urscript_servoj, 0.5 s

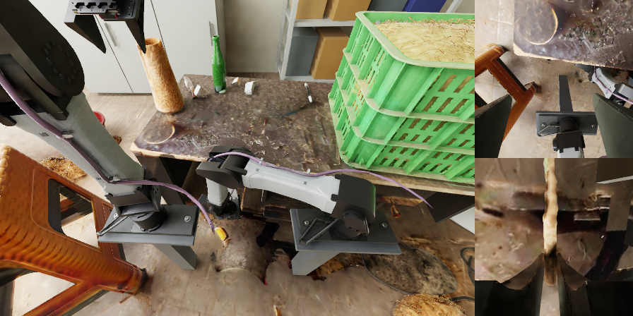R joints 67 188 101 -10 39 68, 199 28 79, 55 -33 -77, -8 -93 35, 13. L joints 12 85 111 -88 4 10, 267 279 771, 46 2 -89, 2 -100 -1, 87. Camera -176 4 917, 65 5 -76, 5 -100 -2
servoj([1.1620, 3.2811, 1.7663, -0.1784, 0.6866, 1.1796]) # right
rq_move(217) # right
servoj([0.2031, 1.4829, 1.9312, -1.5431, 0.0740, 0.1737]) # left
rq_move(0) # left

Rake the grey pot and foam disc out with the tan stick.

servoj([1.1805, 3.1674, 1.5160, 0.0460, 0.5795, 1.2354]) # right
rq_move(255) # right
